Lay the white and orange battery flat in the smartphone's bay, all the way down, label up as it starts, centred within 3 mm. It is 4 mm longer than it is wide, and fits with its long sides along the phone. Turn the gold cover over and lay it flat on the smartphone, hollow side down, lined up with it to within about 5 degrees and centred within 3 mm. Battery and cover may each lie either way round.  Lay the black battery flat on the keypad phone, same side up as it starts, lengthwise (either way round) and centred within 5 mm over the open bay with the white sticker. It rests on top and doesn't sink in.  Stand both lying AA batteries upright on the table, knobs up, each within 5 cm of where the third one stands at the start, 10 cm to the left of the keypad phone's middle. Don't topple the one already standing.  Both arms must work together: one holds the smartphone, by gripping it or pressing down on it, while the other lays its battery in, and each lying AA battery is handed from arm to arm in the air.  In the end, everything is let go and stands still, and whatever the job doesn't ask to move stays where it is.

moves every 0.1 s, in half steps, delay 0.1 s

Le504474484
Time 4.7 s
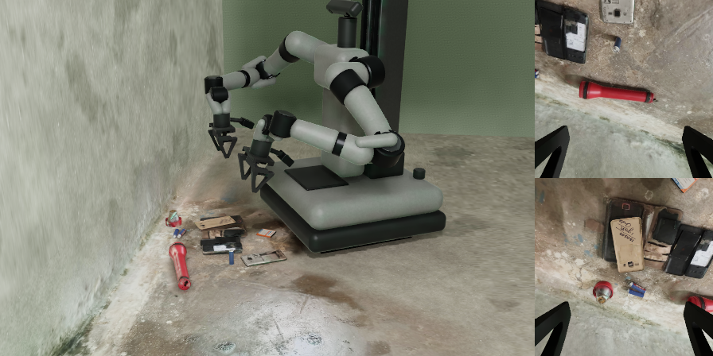C520 R462657731501600500535500406089e499597806 L487655652471596498536509407089e580619628

Le505448470
Le505430463
L502496501e502428467
L502496501e498426470
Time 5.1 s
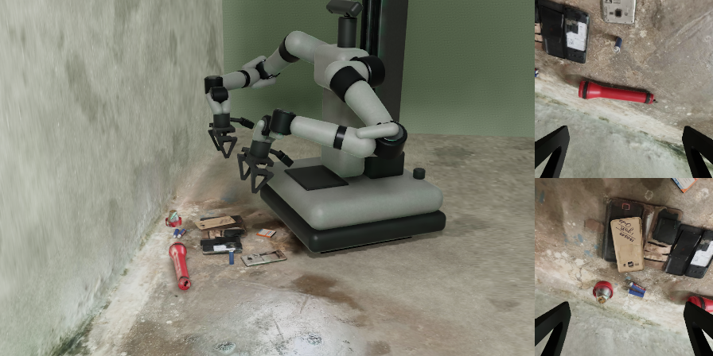C520 R462657731501600500535500406089e499597806 L487656652471596498537510408089e580610623

L503496499e497424473
Le494414475
L501498496e494428481
L500496494
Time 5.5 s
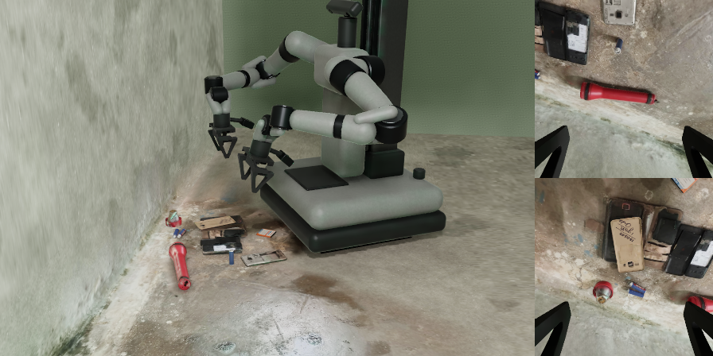C520 R462657731501600500535500406089e499597806 L487655652471596498536509407089e579600619

L499500496
L504504501
hold
hold
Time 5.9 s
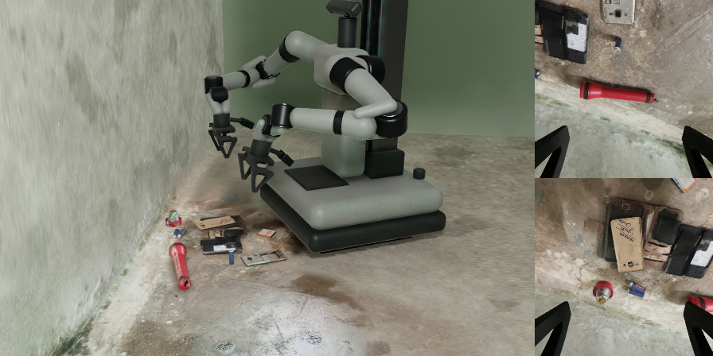C520 R462657731501600500535500406089e499597806 L487655652471596498536509407089e579596618

hold
hold
hold
hold
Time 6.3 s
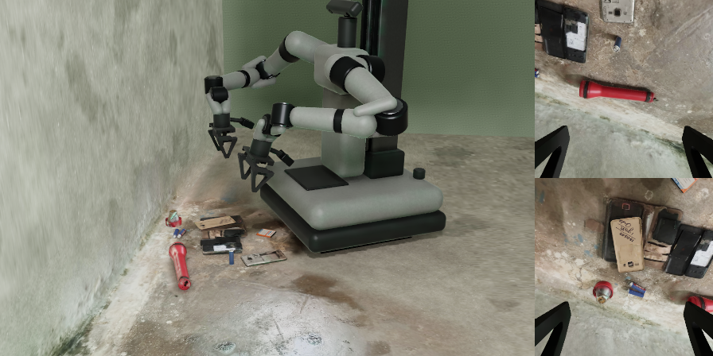C520 R462657731501600500535500406089e499597806 L487655652470596498536509407089e579595618

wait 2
R501504498499504497500 L503508510501498496500
R501506498498508495500 L504516518505496493500
R501514496496516488491e496480501 L507530539509492486500
R500522494494524483491e494476498 L507540551513486481500
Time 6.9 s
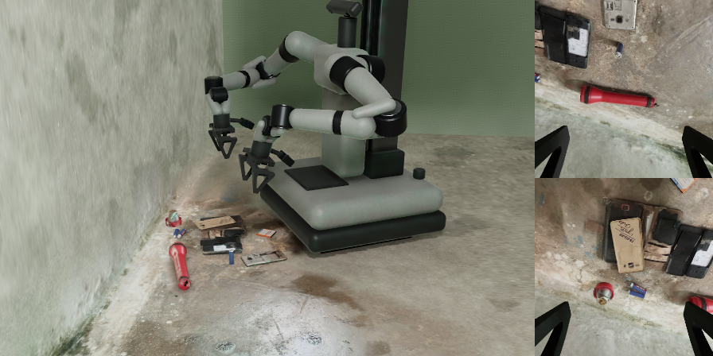C520 R462657731503600499532498405087e499597806 L488657654474597499538509408089e578596618

R496514499495518490495 L506532549512490485500
R490508498495520492493 L504530548512490485493
R496512494494522487493 L506538549511488481493e471528515
R497516497495522485500e497488497 L508540554513488481500e472522513
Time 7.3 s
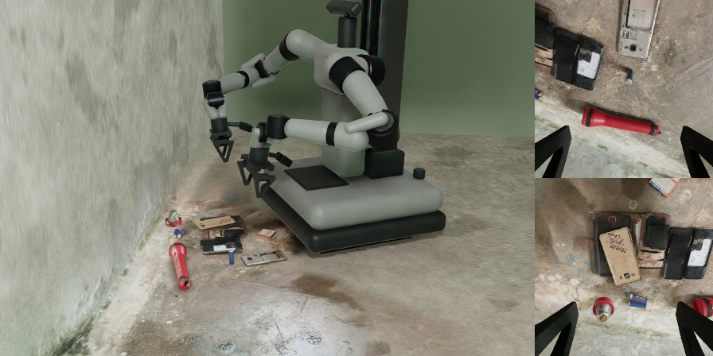C520 R463661730512599495519493402075e498595805 L490665663485599505546511412084e574605621

R499518496495522485493e497488497 L505534551513488483500
R498514493493524485493 L499534549511486481500
R492510493494522487500 L509538552513490481500
R496516494494522487493 L510538559513490481492e472520518
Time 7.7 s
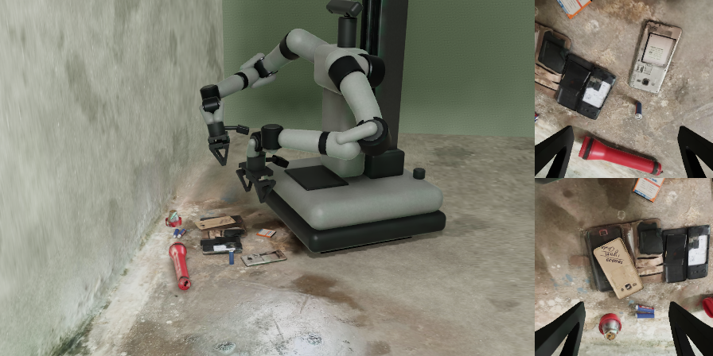C520 R463664730521597489502488401065e498595805 L491673673497599512555511418082e569610625

R499520491493524485493 L510542559515488478492e469516516
R499518491492522486500 L506536553513490481500
R496516492492522486493 L498530552514488486500
R497516490493524485492e501504498 L506538560515488482500
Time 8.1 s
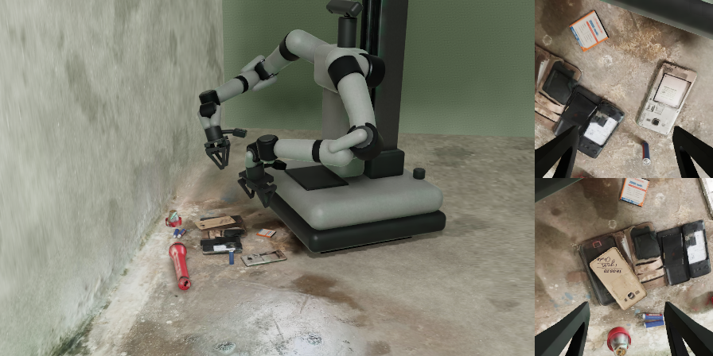C520 R463668729528594482487485402057e499596805 L493681683509597521563510423074e565615629

R496516492494522487495e499504497 L515542559514490480500e475520523
R501518492494522487493 L517540559515490478493e471516521
R500516489491524484493 L505536557514488480493
R500520494493522485500 L496530552513488483500
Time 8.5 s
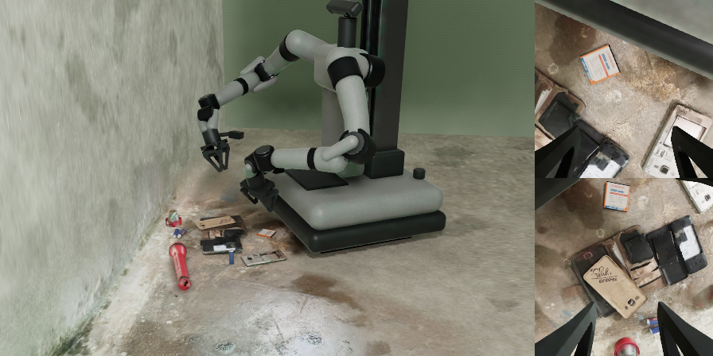C520 R462670727533591473470483406045e499598805 L497690693521593530570507429069e561620633

R500522494495522485493 L505534562515488482500
R498518489493524485493 L516542566516488478500e477526534
R496518492492522486500 L517538559514490480500e476518530
R496518492493524485493 L510538555513490483500
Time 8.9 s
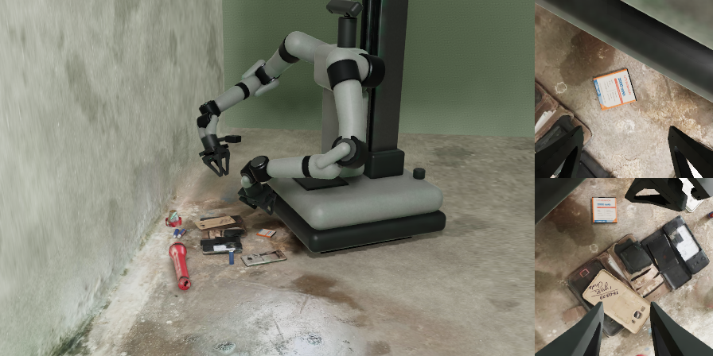C520 R463675726538586465455484412036e500600805 L499698704530587540577503436067e557626640

R495520490494528483492 L498540552512488485500
R495516492494522487495 L504536546511492487500
R496516492494522487493 L511540534509496493500
R495516492492524486493 L507542522507498498500e488512521
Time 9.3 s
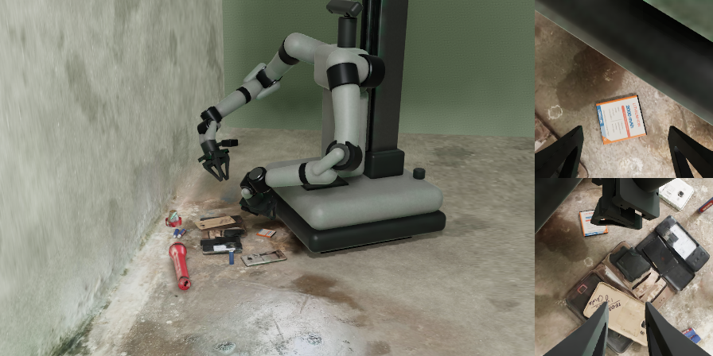C520 R463678725540580456441486421027e501603805 L500706711535581546581499441067e554630646

R494516493494522487500 L503542514e487508519
R498522495493524485493 L505522510
R495522490492530482493 L497500509
R495526492492532480490 L497496509
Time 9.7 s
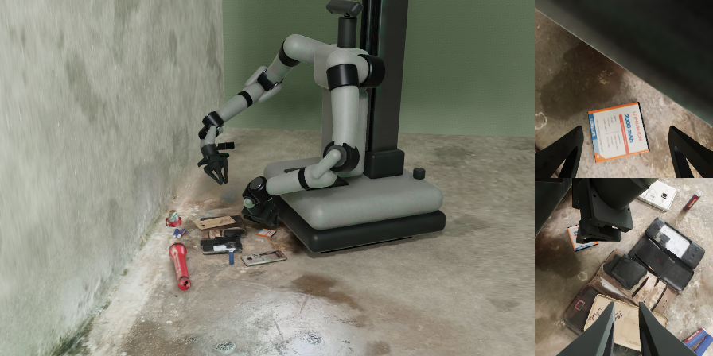C520 R463681723540574446428490432016e502606805 L501713712536580548582498442067e553632648

R496522492494526483494 L497496509
R495516492494522487500 L497496509
R493508495496514494500 L497496509
R495508496496514494493 L498496506
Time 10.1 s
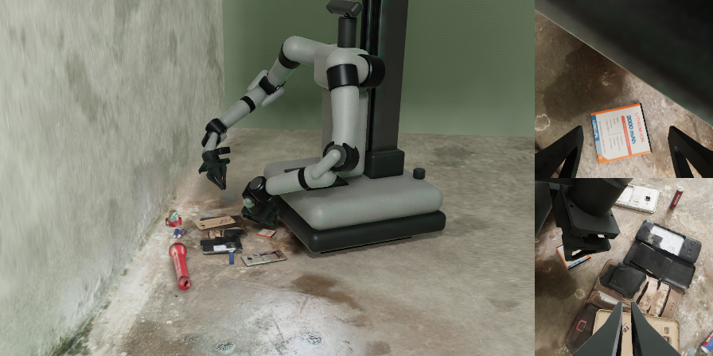C520 R463685722539567437417496444006e504609804 L501713713535580548581499442067e553632649

R492512497495516492493
R494516498496518488500
R495516496498518489500
R496506494498512495500
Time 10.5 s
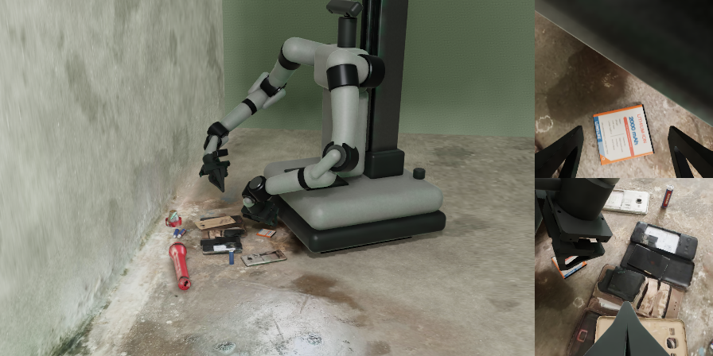C520 R462687722536563432412500453000e505611804 L501713713535580548581499442067e552632649

R497502497
hold
hold
hold
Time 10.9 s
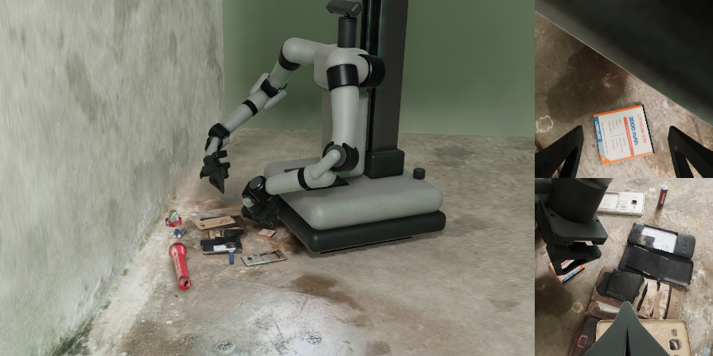C520 R462688721535562430410501456000e505611804 L501713713535580548581500442067e552632649

hold
hold
L499514502
L499528502
L501540504
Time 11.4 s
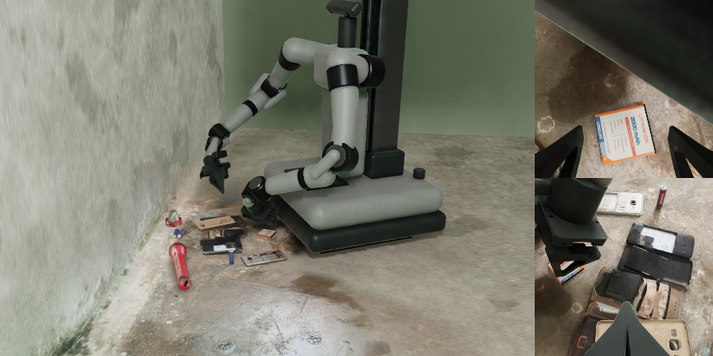C520 R462688721535562430410501456000e505611804 L500713713535580549581500441067e552632649

L504544506
L502532507
L499518508
L498508506
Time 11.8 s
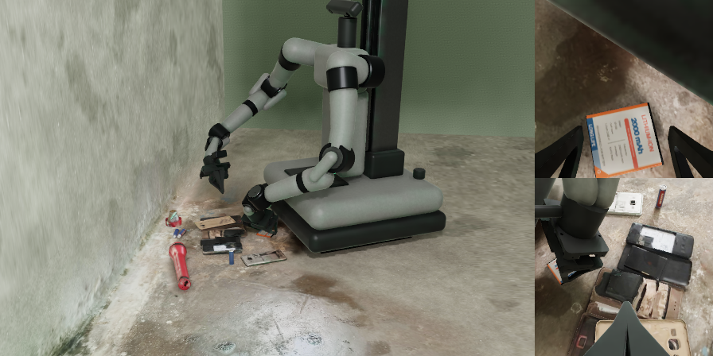C520 R462688721535562430410501456000e505611804 L501720713535580548581500441067e550634653

L499504502
L502502501500500500476
L502504501500500500476
L502504501500500500487
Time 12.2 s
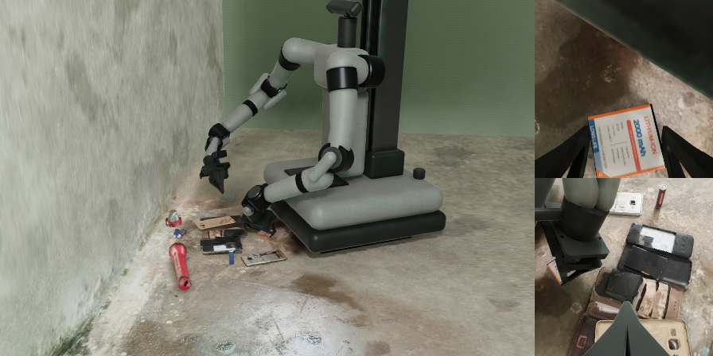C520 R462688721535562430410501456000e505611804 L500721714535580549581500441055e550634654

L502504501500500500490
L502502501501500498490
L502502501500500500490
L500502500
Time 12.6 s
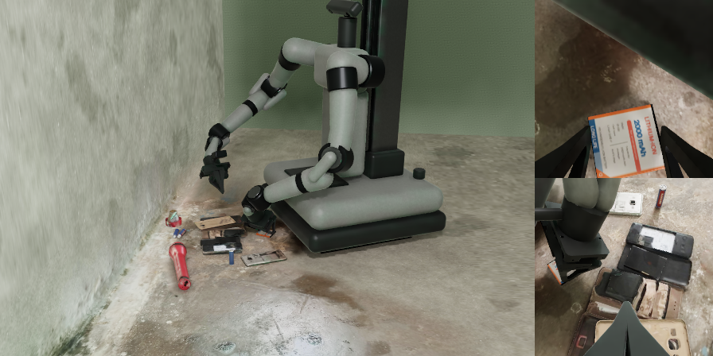C520 R462688721535562430410501456000e505611804 L500721714535580549581501441054e550634654

L498500499
L494498498
L491494497
L487482495
L487470495
L483460489
L481456482
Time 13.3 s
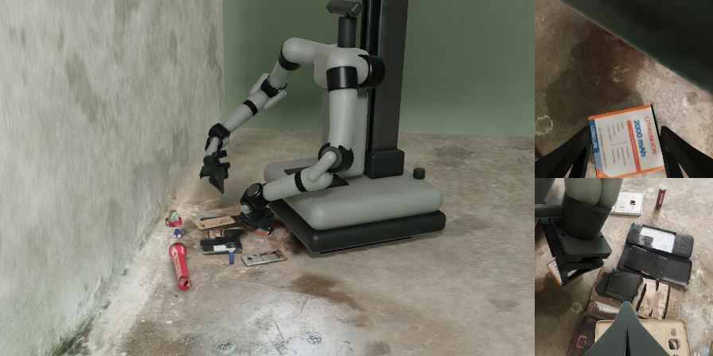C520 R462688721535562430410501456000e505611804 L498717714534580550581501442054e550634653

R505506487 L491468461497488497490
R510512474 L501480445499478497490
R520522450 L511496434497474497490
R530528436 L513502435496474499490
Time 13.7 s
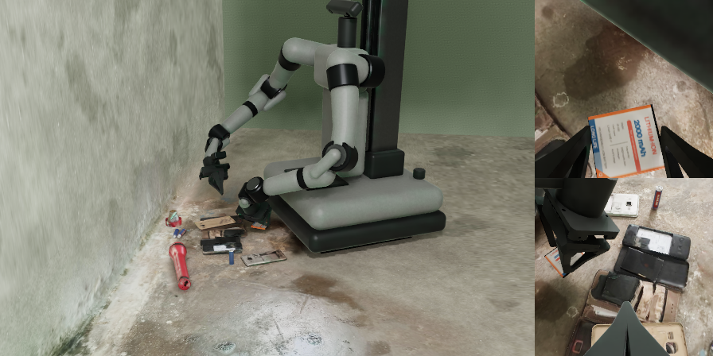C520 R462689718533563429409500458000e505613803 L496712708530580552586501449054e553631647

R539532429 L515500448500476500490
R536532432 L513498452501476498490
R531530433 L510500448501476498490
R531532433 L510500448500476500490
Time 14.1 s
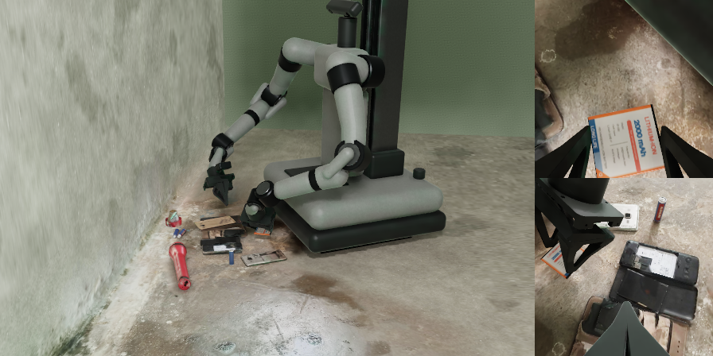C520 R467694705533562429410500457000e505619797 L498712698521580556594500465054e560628641

R526524452 L509500465500484500490
R526524452 L511498466499484497490
R524528445 L508496460501480498490
R533534433 L507494451500478500490
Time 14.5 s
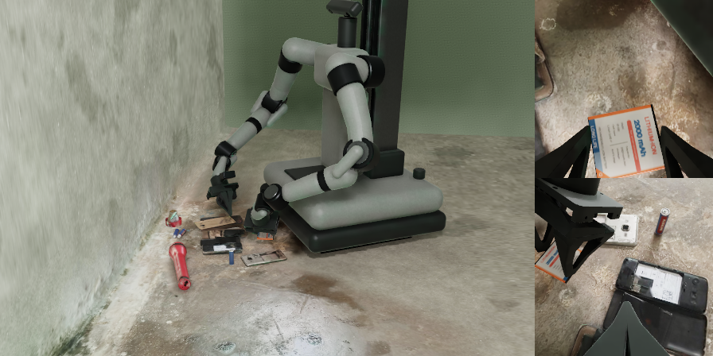C520 R470699695533562429409500458000e506625791 L499712691513580559597500478054e566626637

R531520445 L511502459498484499490
R527522450498500499500 L511500466501484498490
R524528447 L509496465503480499490
R532534435 L507494451500476500490
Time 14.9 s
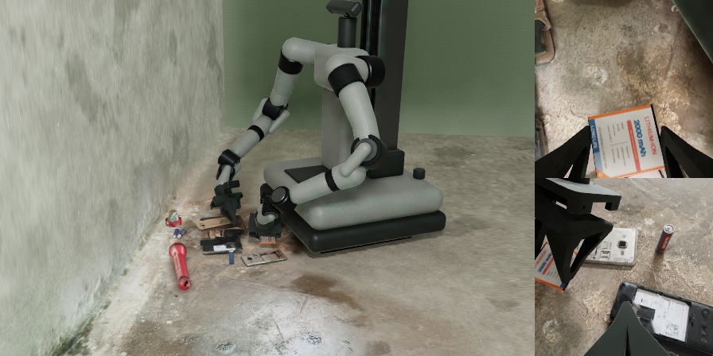C520 R474703685532562429409499458000e507629783 L500712683506580560600500490054e570623633

R533520446 L509500458498484499490
R527518450 L511500466498486499490
R522522457 L507498470500484500490
R526526458 L506498466501484498490
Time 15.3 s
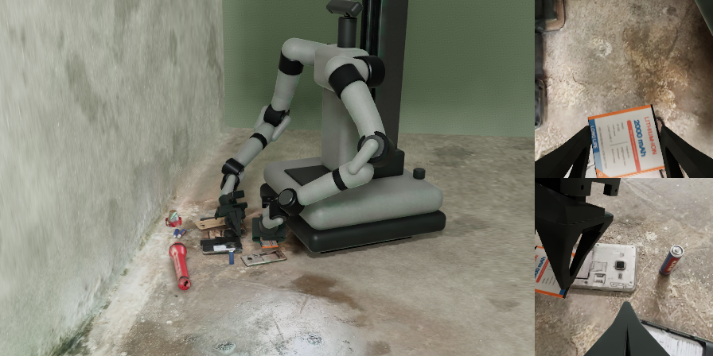C520 R479708675533562428409500458000e508634775 L501712676498580560600501503054e574620631

R527516456 L508500467501486498490
R520512469 L504498478500490500490
R516514478 L506506485500494500490
R516518485 L502510494
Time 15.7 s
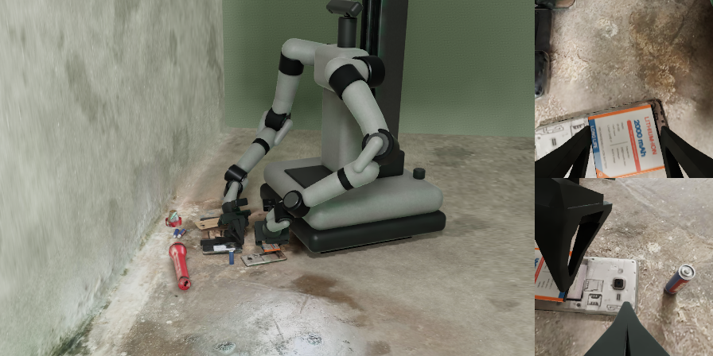C520 R481711669533561428409500458000e509636769 L502712671493580560599500510054e576619629

R515518488 L499510497500496500490
R510514489 L499510496
R509510488 L498506499
R507510488 L497508497
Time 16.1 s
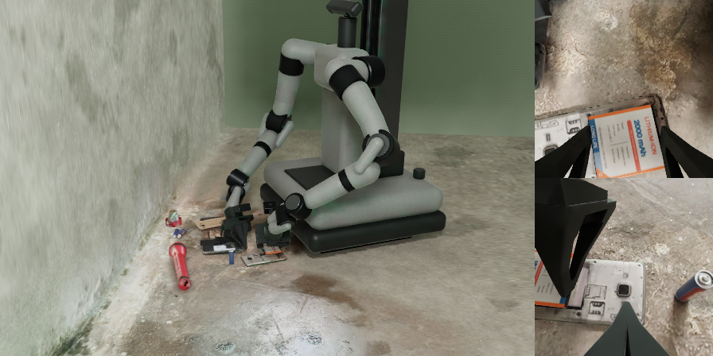C520 R484714666534562429409501458000e510637766 L503714670492580559599500513054e577620630

R506510489 L497510497502498501490e504514508
R505508493 L498506499
R503504497 L501502503
L503500503
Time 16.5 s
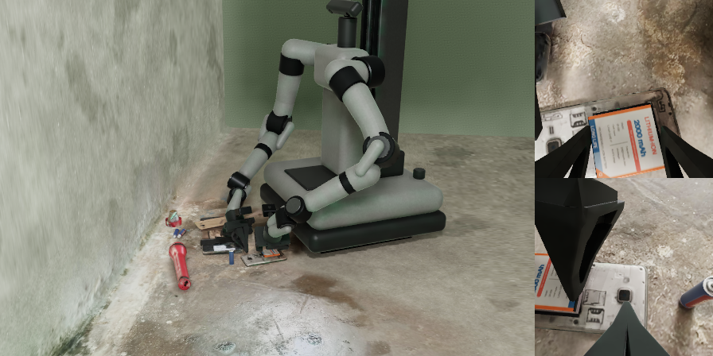C520 R485716665534562429409501458000e510637764 L502716669490580559599501515054e577621631

L503498503
L503498503
hold
hold
hold
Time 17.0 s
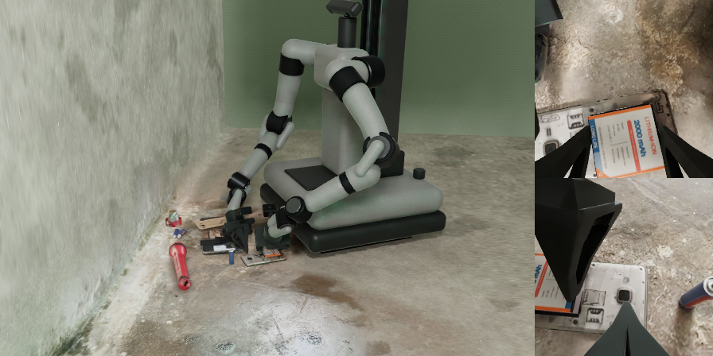C520 R485716665534562429410500457000e510637763 L502716669491580560599501515054e577621631

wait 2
R499506497 L500502500
R499512496 L500506500
R499514497 L499508502
R501512496 L497510501498498499490
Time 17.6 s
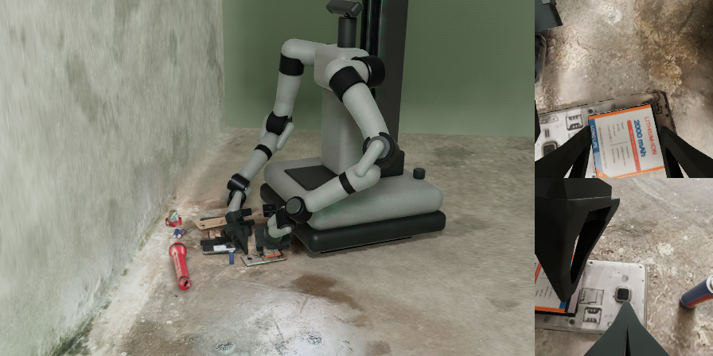C520 R484718665534562429410500457000e510637762 L503716669491580560599500514054e577622631

R501508498 L497508501
R503506499 L499510502
R502504501 L500512500
R501504503 L500512500
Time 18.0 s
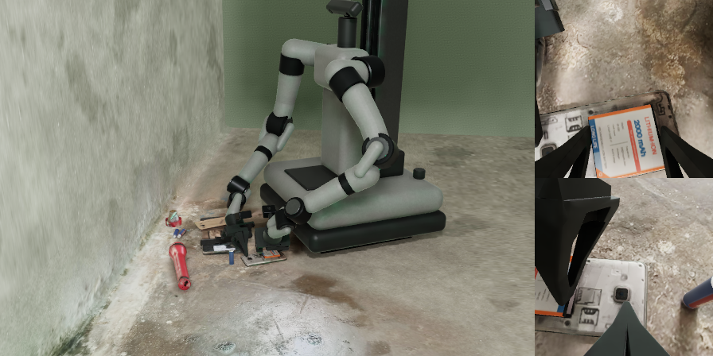C520 R484719664534562429410500457000e510637760 L502717669491580559599500514054e577622632

R501504503 L498510499
R501504503 L497506501
R501504503
R501504503
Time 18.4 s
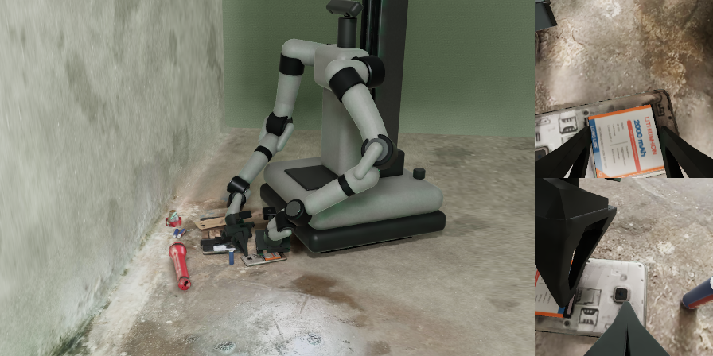C520 R484719664534562429410500457000e510637760 L503719670492580559599500514054e577623632

R501504503
R501504503
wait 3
R501504503 L499500497500498500490
R503506503
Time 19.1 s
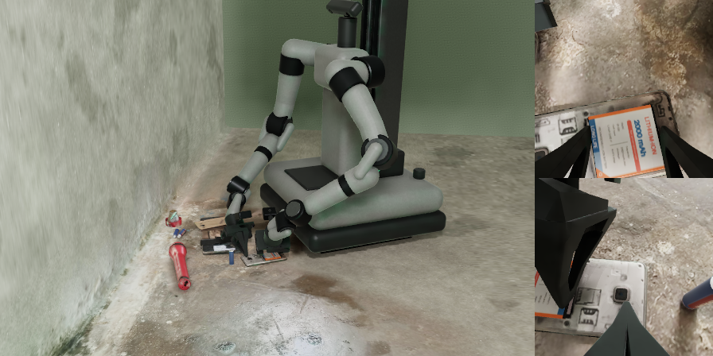C520 R484719664534561429410499457000e510637760 L503719670491580560599500514054e577623633

R503506503 L497502497500496500490
R503504503 L496500494
R501504503 L498500495
R503504503 L497502497
R503504503 L498502495500496500514
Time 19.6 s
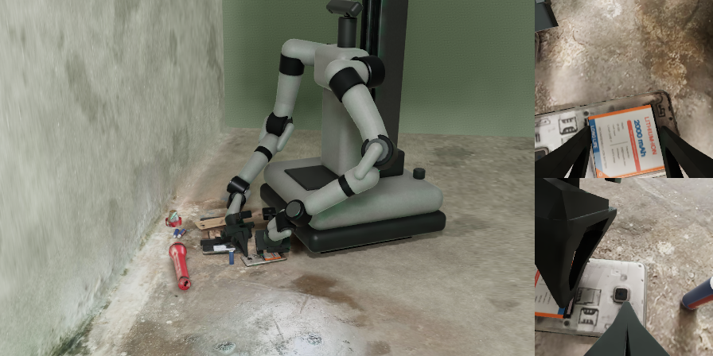C520 R484719664534561428410499457000e510638760 L503719670491580560599500515054e577623633

R503504503 L498500495500496500511
R501504503 L498500495500498500508
R503504503
R502498507 L501492498
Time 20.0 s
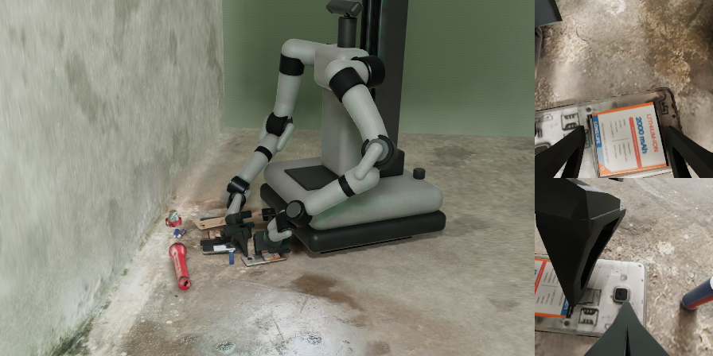C520 R484719664534561428410499457000e510637760 L502719669490580559599500516064e577623633

R500490511 L503486499
R490472528504492508500 L504470495
R482456544503484514500 L507456488
R469448555506480519500 L506460485
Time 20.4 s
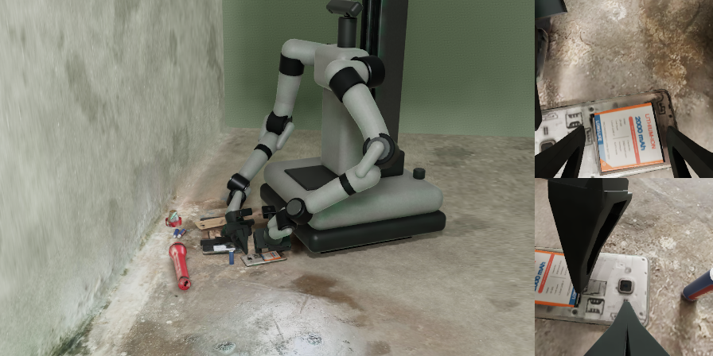C520 R484717668533563430411497455000e510637764 L502716669490579560599500517064e578622631

R463450559509478522500 L505470487
R475462544506480517500 L507482494
R482470543508478518514 L504490499
R482470549510474521507 L502496501
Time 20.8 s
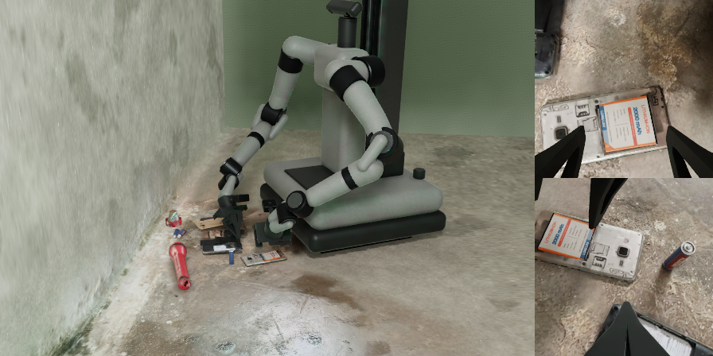C520 R477709677532571437418488445000e505630774 L503711666490580559599500517064e579617628

R480472548510470525508 L501498503
R476480547509470527500 L501496503
R487488540509470527509 L502496501
R492492540510470525508
